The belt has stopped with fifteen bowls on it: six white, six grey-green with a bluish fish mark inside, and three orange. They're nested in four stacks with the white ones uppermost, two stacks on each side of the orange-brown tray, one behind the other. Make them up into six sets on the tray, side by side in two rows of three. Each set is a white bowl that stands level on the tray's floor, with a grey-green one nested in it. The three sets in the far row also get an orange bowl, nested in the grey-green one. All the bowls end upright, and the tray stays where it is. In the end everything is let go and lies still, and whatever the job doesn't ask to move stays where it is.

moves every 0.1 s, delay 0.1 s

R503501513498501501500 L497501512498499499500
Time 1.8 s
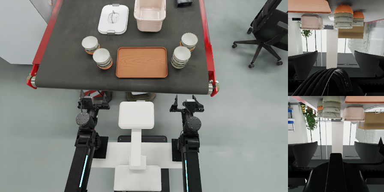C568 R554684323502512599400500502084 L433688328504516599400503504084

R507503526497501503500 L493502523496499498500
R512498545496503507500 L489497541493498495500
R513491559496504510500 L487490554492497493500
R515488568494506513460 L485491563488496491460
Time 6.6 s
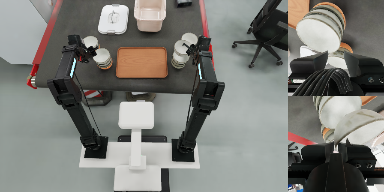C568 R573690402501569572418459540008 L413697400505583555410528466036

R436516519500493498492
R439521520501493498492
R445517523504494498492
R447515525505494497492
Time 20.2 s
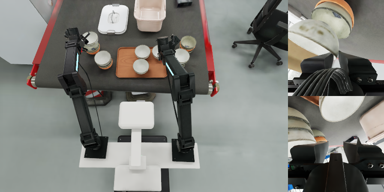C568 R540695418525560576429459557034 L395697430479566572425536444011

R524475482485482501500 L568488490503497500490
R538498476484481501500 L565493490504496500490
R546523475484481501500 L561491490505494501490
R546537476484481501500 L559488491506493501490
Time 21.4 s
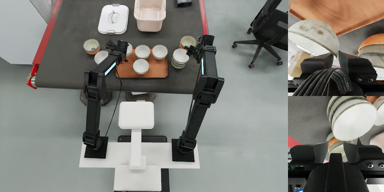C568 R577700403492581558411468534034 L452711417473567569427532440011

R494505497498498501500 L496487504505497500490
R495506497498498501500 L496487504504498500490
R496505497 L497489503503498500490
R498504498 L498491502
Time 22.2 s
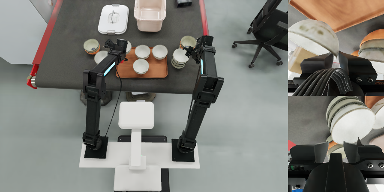C568 R575702402490582556411468532034 L451708419471565571428535439011

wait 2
R499508502 L500510498501500500490
R498516503 L499519497
R498519503 L500526496502500500490
R499516503 L500526497
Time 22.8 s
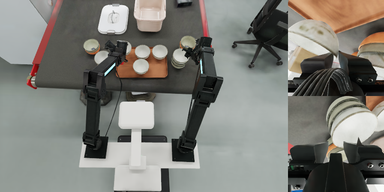C568 R575706402490583555411468532034 L450712418471564572429536440011

R501510503 L501524499
R501507503 L501523500
R501504502502501500465 L501521499
R501501502502501500465 L500519498
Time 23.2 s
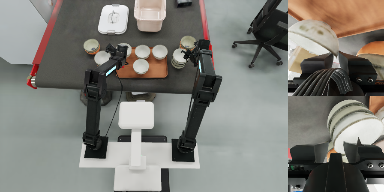C568 R574710403490582556411468532028 L450717418471562573429538440011

R501499502501501500479 L500514498499500501516
R499496502501500500494 L500511498499500501516
R500495503502500500494 L500511498498501501513
R500494503502500500494 L502514496496502500500
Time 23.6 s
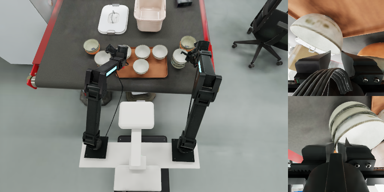C568 R575712402490583555411468532007 L450717419470560574430539441024

R500486503 L501505494496502500500
R500477502 L501494494496502500500
R500468502 L499476494496502501500
R500464502 L498459495
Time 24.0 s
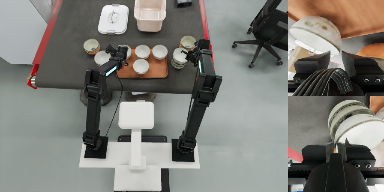C568 R575710402490583555411468532007 L450718418471562573429537440026

R498460499501498500494 L497445495496506500510
R495457497500497500494 L496440493493511499510
R474465491500494499494 L481452485489515499506
R454476486500491498494 L466466479487517499500
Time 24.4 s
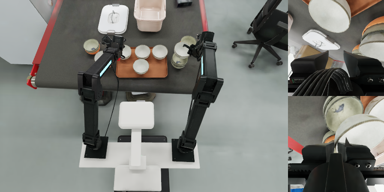C568 R574694402490582556410469531007 L449696417478565573425537445035

R439498484499488498494 L453498474486518499500
R439512484499487498494 L450520472486520499500
R449524486500489497494 L452533473487520499500
R454528489501490497494 L454533474489519498500
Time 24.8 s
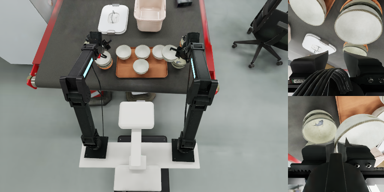C568 R554693397484584552406470519007 L432692410491574566417532454035

R466529495502493497494 L462525478493515498500
R477529498503496498494 L468520482495511499500
R492516502503499499494 L486510490498508500500
R500505504 L498504495499505499500
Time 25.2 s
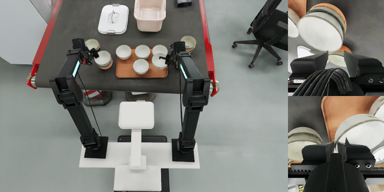C568 R539705392481585550404473508007 L414703401503582558412529463035

R502497504 L506501498499503499500
R502497503 L505500499
R502497503 L504501498
R502497502 L503500499
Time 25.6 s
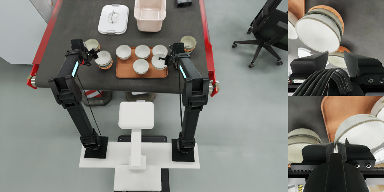C568 R538708393481584550404474508007 L413704400505582557411529466035

R501498502 L502501499
R500498502 L502500499
R500498501
hold
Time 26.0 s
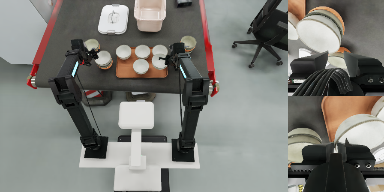C568 R539707393481584551404474508007 L414704400506582557410529466035

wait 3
R501510499500500499494 L500508502
R502521498500500498494 L501516504501501499500
R502530497500500496494 L501521504
R501534496499500496494 L501524502
R499529497 L500518502
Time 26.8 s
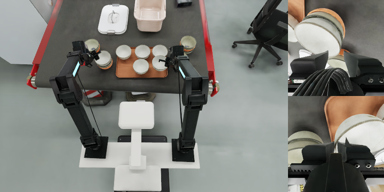C568 R539714393484584552403476509007 L414708401507582557410530468035

R499523499 L499514502
R500517499 L500510500499500500465
R500515499 L500507499499500500465
R500511498499499499518 L500506499499500500478
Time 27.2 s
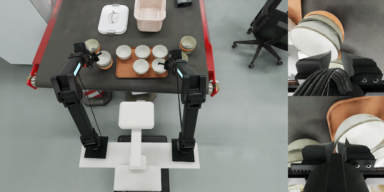C568 R539720393485584552403477508007 L414711401507581558410530468022

R500508497499500499518 L502505499499500499494
R500507496499500499513 L502504500500500499494
R500508494 L502504500500500499494
R501499493497500499500 L502493500
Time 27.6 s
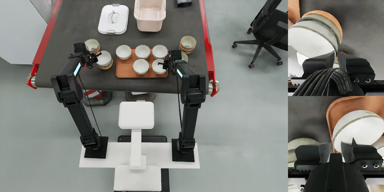C568 R539720394485583554403477508022 L414712401506582557410529467006

R502489492497500499500 L502482499
R503474494 L502470499
R504464496 L501459501
R514458497500505502513 L510447500502504500494
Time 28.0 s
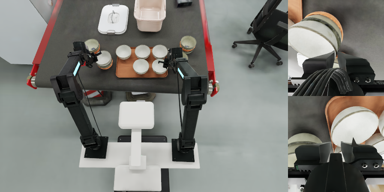C568 R539715393485583554403477508022 L414710400507584555410529466006

R522456498501509503513 L520442497502508501494
R540479505503513505507 L545462492502514501494
R554502510504515506500 L563484490501518501494
R559523512504515507500 L569509489500519501494
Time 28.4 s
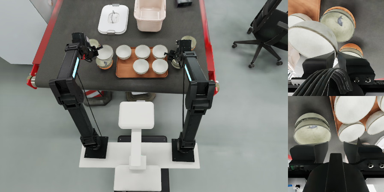C568 R549698396488578561405472517034 L425694399511583554407528477006

R559530513504515506500 L565522490500518502494
R547526513504510505500 L544526496503512502494
R539522511503507504500 L529527502505508501494
R521514505501503502500 L511515505504503501494
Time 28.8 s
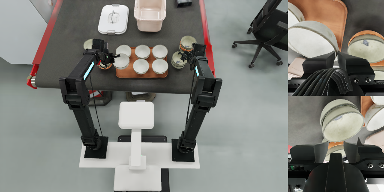C568 R570705400494574567411465530034 L447703394521585548404526496006

R507507502 L501503506503501501494
R498503501 L498493506504500500494
R498504500 L498493505504500500494
R499506498 L499493504503499500494
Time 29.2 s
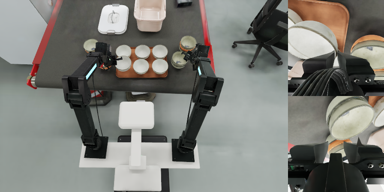C568 R575707402494573569413463532034 L450709394522585548403526499006

R499506498 L499493504
R499505498 L498493504
R499505498 L499493503
R500503498 L499494502
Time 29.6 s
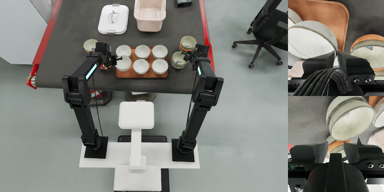C568 R575708402494573568413463532034 L449709394522584549403525499006

R500502499 L500496502
hold
hold
hold
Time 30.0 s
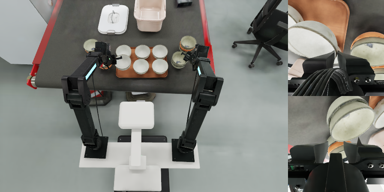C568 R575709401494573568413463532034 L449707395522584550403526499006

hold
R499508503 L499511500
R498516506 L498521500
R499519506 L498530500
R500515505502500499500 L498534499
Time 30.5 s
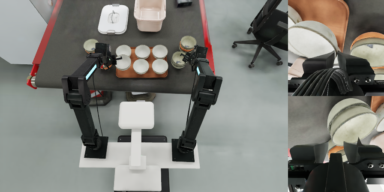C568 R574712402494574567413463532034 L449709395522583552403526499006

R501509504 L499530498
R501508502 L500525499
R500504501501500499465 L500520500
R501501501501501499465 L500517499
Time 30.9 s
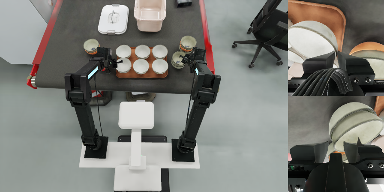C568 R574717403494573568413463532028 L449718395521583551403526499006

R501500501500501499479 L500512498499501500518
R499499501501500500493 L500510497499501500518
R499498502501499500492 L500509496498501500514
R499498502501499500492 L499511494497501500500
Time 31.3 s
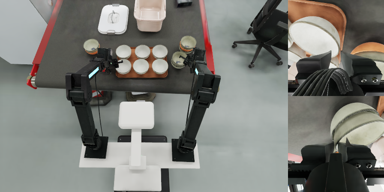C568 R574718402495574567412464533008 L449719397522582553404526500021

R499491501 L498501493496501501500
R500484501 L497491493496501501500
R500476501 L496474494497500501500
R500468503 L496461496500499501500
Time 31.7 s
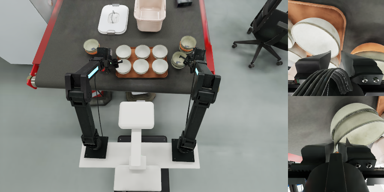C568 R574717402495575566413465533008 L449717396523583551404527500023

R500463504 L481459504501494500512
R500462503 L466464512501488500512
R492459507502497500492 L449484520502483500507
R485456511502496499492 L443501524503480500500
